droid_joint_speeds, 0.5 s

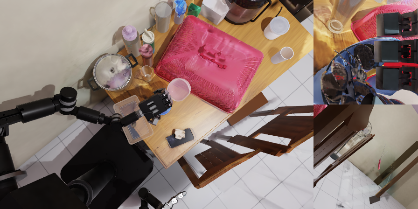R joints 96 -74 -122 -49 87 -127 -9, 342 -470 185, 93 -1 -36, 2 100 1, 114, tips -112 -40 144, -161 -174 131, -136 -195 131, -110 -215 123. L joints -136 -83 -12 46 -114 51 -96, 628 16 168, 22 24 -95, 90 31 29, 13, tips -110 73 124, -89 88 120, -66 106 119, -44 125 113. Camera 507 -60 1286, 8 8 -99, 69 -72 0

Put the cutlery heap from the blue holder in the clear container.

[0.00, 0.00, 0.00, 0.00, 0.00, 0.00, 0.00, 0.00, 0.000, 0.000, 0.000, 0.000, 0.000, 0.000, 0.000, 0.000, 0.000, 0.000, 0.000, 0.000, 0.02, -0.06, -0.06, 0.04, -0.16, 0.09, 0.34, 0.89, -0.003, -0.001, 0.000, 0.000, 0.000, 0.000, 0.000, 0.000, 0.000, 0.000, 0.000, 0.000]
